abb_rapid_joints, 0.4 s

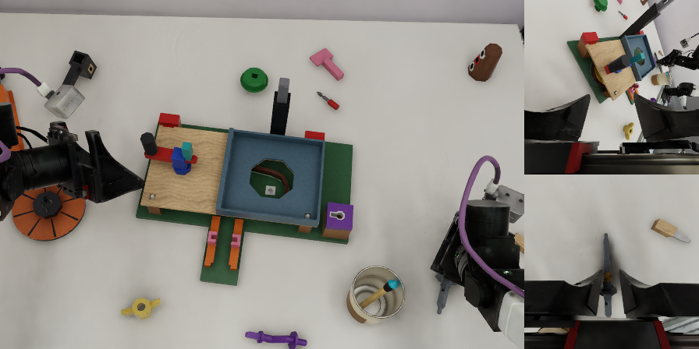R joints 2 67 26 -14 18 22, 251 -337 21, 54 -28 -79, -44 -90 2, 37. L joints 6 94 53 -8 55 2, 361 206 103, 46 -78 -44, -48 -63 61, 91. Camera -12 22 863, 44 -4 -90, -1 -100 4
T_ROB_R: MoveAbsJ [1.5,67.2,25.7,-13.9,17.6,21.5], vmax, fine, tool0;
T_ROB_R: g_MoveTo 36.5;
T_ROB_L: MoveAbsJ [6.4,94.2,52.7,-8.2,55.2,1.6], vmax, fine, tool0;
T_ROB_L: g_MoveTo 90.7;

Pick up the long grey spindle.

T_ROB_R: MoveAbsJ [0.5,71.4,27.6,-10.5,14.6,19.3], vmax, fine, tool0;
T_ROB_R: g_MoveTo 34.6;
T_ROB_L: g_MoveTo 91.0;
